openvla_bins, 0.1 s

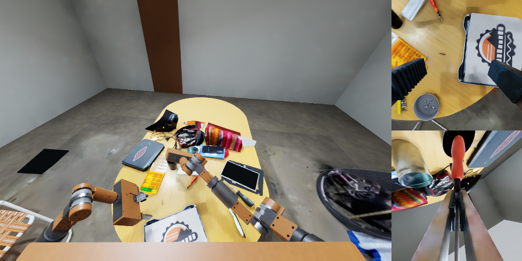R -105 125 815, -25 -13 96, -92 -27 -27, 4. L -226 347 611, 42 57 71, 43 57 -70, 88. Base. Camera 820, 1 -78 -63

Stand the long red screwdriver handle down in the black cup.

127 129 132 128 128 128 0 128 128 128 128 128 128 255 128 128 128
